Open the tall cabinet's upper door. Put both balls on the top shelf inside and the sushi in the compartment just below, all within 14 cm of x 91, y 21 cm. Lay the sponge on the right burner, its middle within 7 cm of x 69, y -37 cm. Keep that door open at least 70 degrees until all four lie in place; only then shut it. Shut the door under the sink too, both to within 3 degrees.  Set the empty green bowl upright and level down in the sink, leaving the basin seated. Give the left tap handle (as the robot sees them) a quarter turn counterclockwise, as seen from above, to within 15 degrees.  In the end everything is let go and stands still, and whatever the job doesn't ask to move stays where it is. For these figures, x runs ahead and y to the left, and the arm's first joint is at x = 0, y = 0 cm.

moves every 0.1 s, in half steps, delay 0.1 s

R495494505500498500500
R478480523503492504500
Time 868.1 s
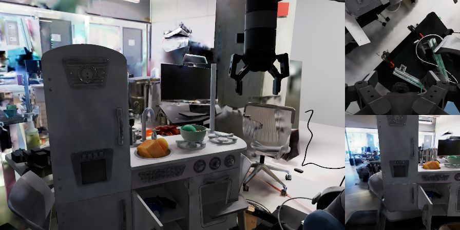C513 R554522418502600496600498499085

R452458548507482507500
R420432577513470512500
R381408607517458515500
R341388632522446520500
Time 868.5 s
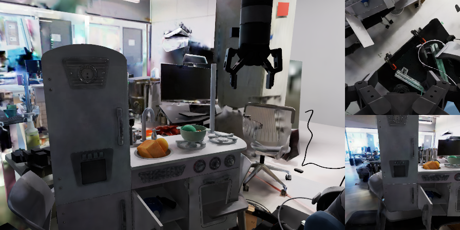C513 R548516424499600500600501508085

R301374650525436524500
R336400618520446518500
R308398622524440520500
R279398621527434521500
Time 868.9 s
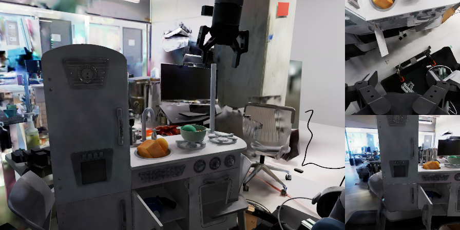C513 R527502440489599509595508532085

R317422596522448518500
R283418596525440522500
R253420590529434523500
R298438569522446518500
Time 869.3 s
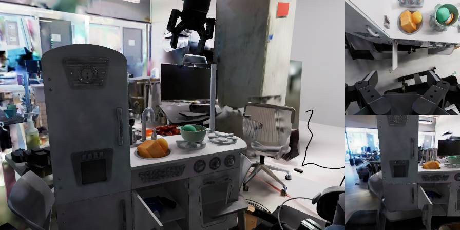C513 R503491453477596515583511555085

R267440561527438521500
R250446548529436521500
R299462534524448518500
R282466523526444519500
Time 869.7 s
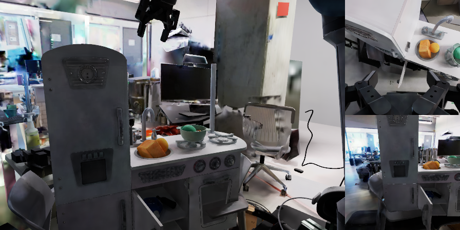C513 R475483461465592519565510575085

R280474509526444519500
R273480498528442519500
R284486488526446519500
R315492482524454516500
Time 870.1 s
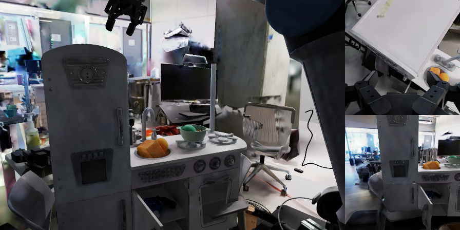C513 R449479462453586520546505589085

R362498481516466511500
R409504485510478508500
R445506491505486503500
R470508494502492502500
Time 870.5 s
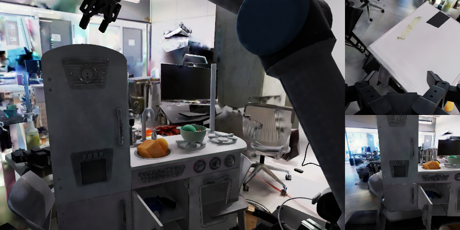C513 R434477460446582519534500594085

R483508497
R489510498
R494510499
R496508499
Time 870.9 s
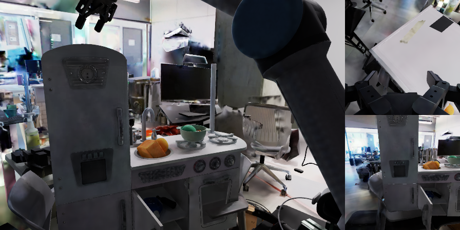C513 R432478460446582519532500595085

R498506498
R498506500
R500504500
hold
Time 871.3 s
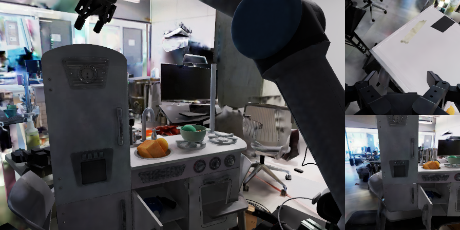C513 R432478460446582518531500595085

hold
hold
hold
hold
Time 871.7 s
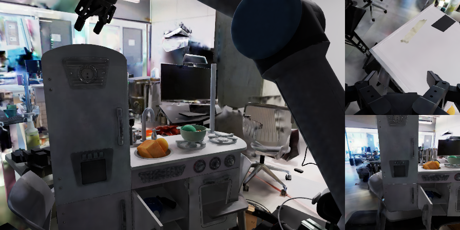C513 R432479460446582518531500595085

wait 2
R502508500
R502520500
R502532500
R504534497
R504536497
R503536495
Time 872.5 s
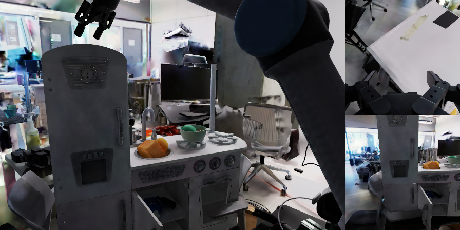C513 R431485460446582518532500595085

R505536495
R505528495
R505528493
R504528491
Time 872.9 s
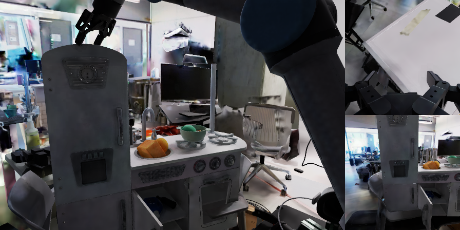C513 R431490460446583518532500595085

R506530487
R506520489
R508512478502500502494
R510504469502500502494
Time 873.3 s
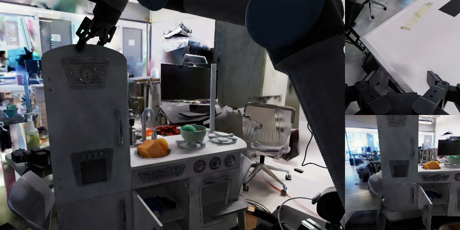C513 R432495459446582518532500595085

R510498459502500502494
R510494459
R509490455500500502490
R511488453500500502491
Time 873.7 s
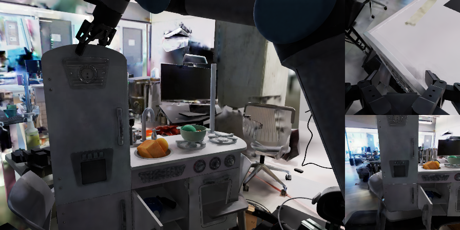C513 R432496455446582518532500595079

R511488451500500502491
R510488449502500502491
R510488447
R509488445
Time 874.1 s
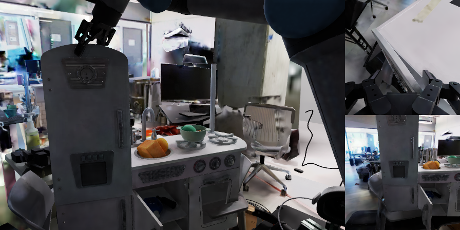C513 R433496450446582518532501595070

R510488447
R506488448
R504488448
R500488447
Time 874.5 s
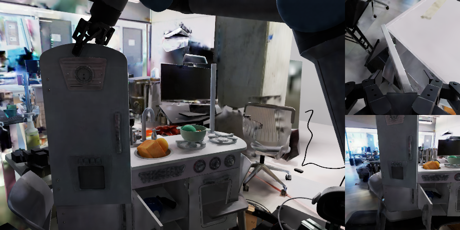C513 R434496444446582518531500595070

R498488447
R495486446
R495486446
R496486450
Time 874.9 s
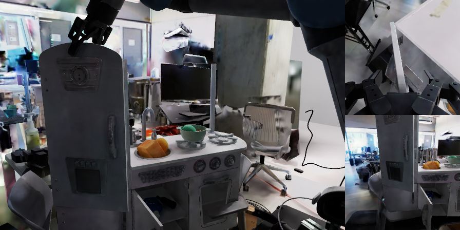C513 R433496438446582518531500595070

R493488453
R489488453
R487488454
R484488452
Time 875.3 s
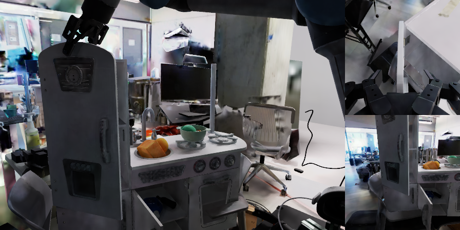C513 R431496433446582518531500595070

R482488453
R482488453
R486488462
R483488465
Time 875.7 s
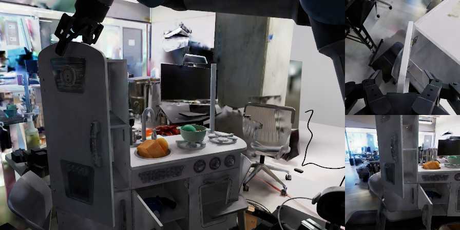C513 R429496427446582518531500595070

R477488466
R473490467
R469494465
R465496466
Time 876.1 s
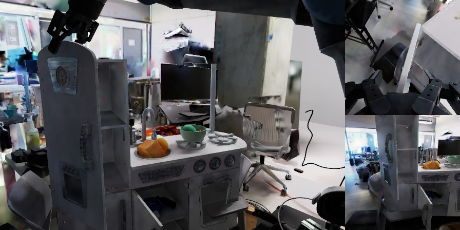C513 R427495423445582518531500595070

R464498464
R470500471
R466500472
R464500474
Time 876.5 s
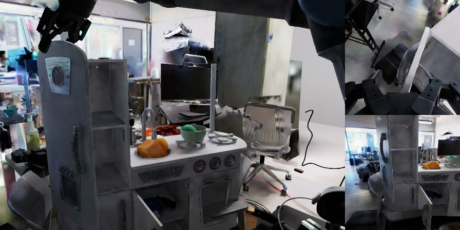C513 R423494419445582518531500595070

R460502475
R463502477
R470502483
R479502488
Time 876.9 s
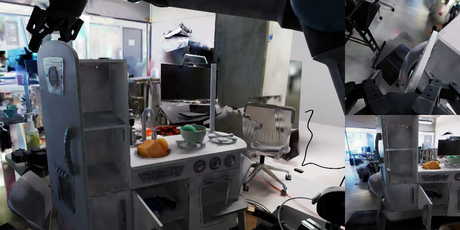C513 R419494416445582518531500595070

R484502493
R489500496
R493500497500500498515
R496500499500500498515
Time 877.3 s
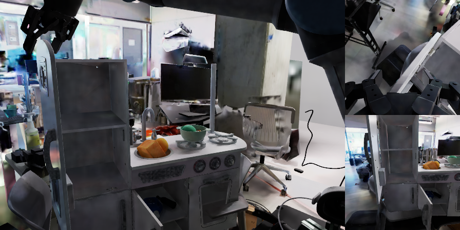C513 R417494415445582518531500595070

R496502499500500498515
R498502500500500500515
hold
hold
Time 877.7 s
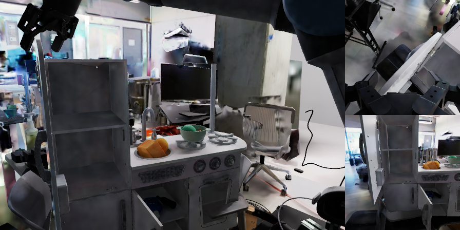C513 R417494415446582518531500595085

hold
hold
hold
hold
hold
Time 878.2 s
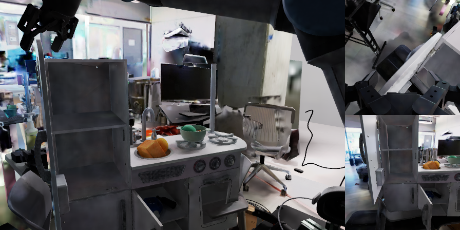C513 R417495415445582518531500595085

hold
R500464500
R500430500
R500398500
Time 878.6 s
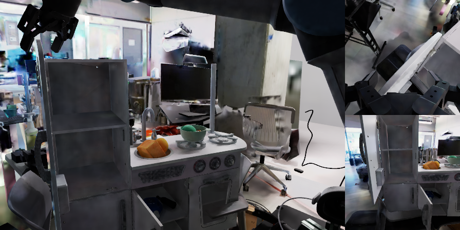C513 R417493415445582518531500595085

R500380500
R500402500
R500432500
R500462500
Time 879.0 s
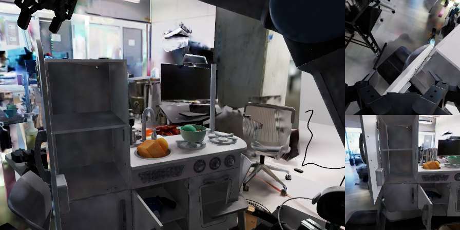C513 R417480415445582518531500595085

R500482500
R500492500
hold
hold
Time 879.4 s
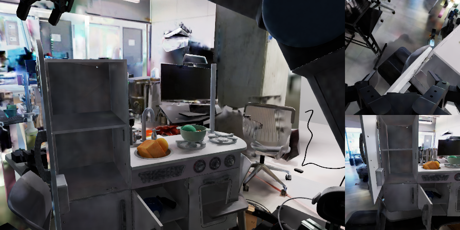C513 R417478415445582518531500595085

hold
hold
hold
R506506509
R520512537503496495500
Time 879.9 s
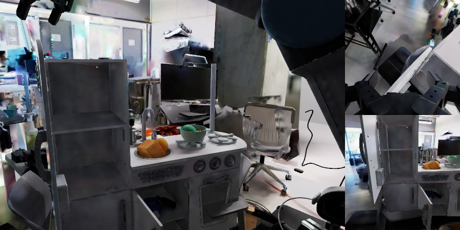C513 R416478415446582518531500595085

R544520577506492491500
R578528623511486485500
R610536664513482481500
R643542694516476478500
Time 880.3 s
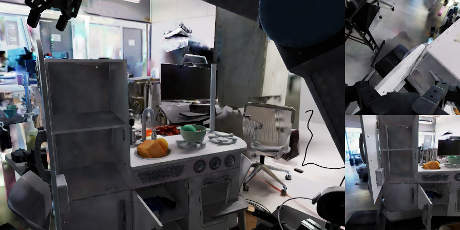C513 R422482426449584518528496596085

R670548711516474476500
R641536664513478483500
R654538659511478484500
R663538651511476484500
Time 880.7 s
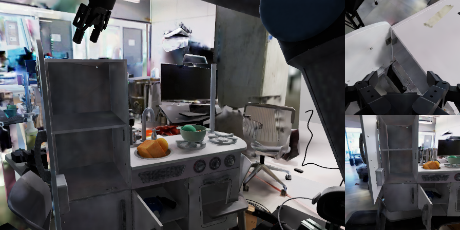C513 R439489449455587518517488598085

R675542651509474484500
R675540641509474486500
R658534617508478488500
R623522586506484491500
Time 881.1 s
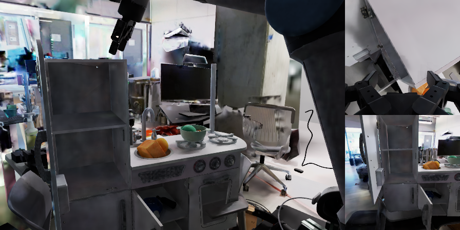C513 R458496468459590517506484599085

R584510553505490495500
R552500526504494497500
R531494510
R517490503
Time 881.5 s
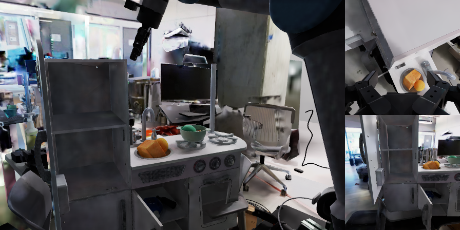C513 R467498474461591516501483599085

R512488498
R507486496
R507488496
R504490497
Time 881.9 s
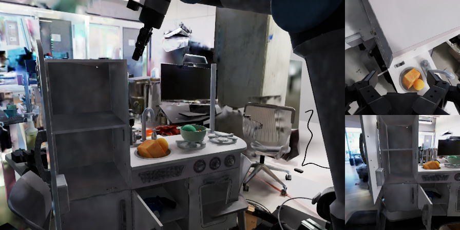C513 R468498474461590516501483598085

R502494498
hold
hold
hold
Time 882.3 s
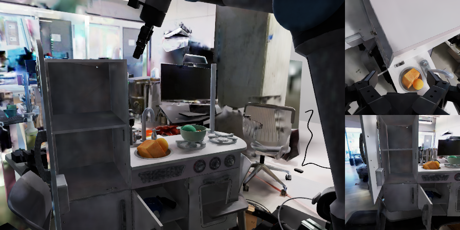C513 R469497474460590517501482598085

hold
R500514508500498498500
R502544532500492492500
R507592566502482481500
R515652605504470471500
R527710637504458458500
R523682618501464465500
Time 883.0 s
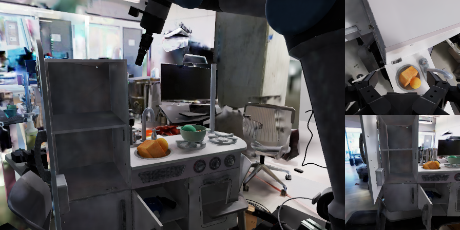C513 R470508482466593515491481598085

R536714629500456461500
R547740633496450458500
R541698606495458466500
R552722610493452463500
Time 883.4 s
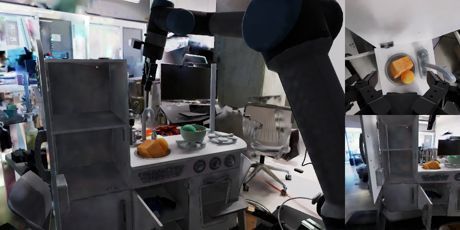C513 R474532497480597510470484594085

R562732606491450463500
R551688582492460471500
R556690577490460471500
R554672565489462476500
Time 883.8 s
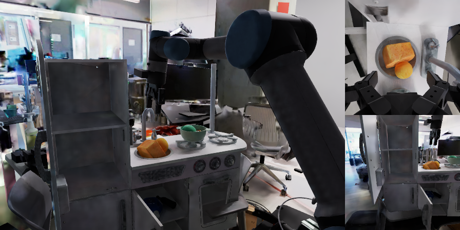C513 R481556508492600505451492587085

R545646552490468480500
R532608538493478485500
R521572524494486491500
R511544514497494495500
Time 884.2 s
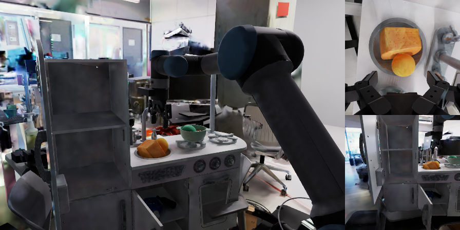C513 R486570514499600501441498581085

R506530509
R503522505
R503518505
R503516504
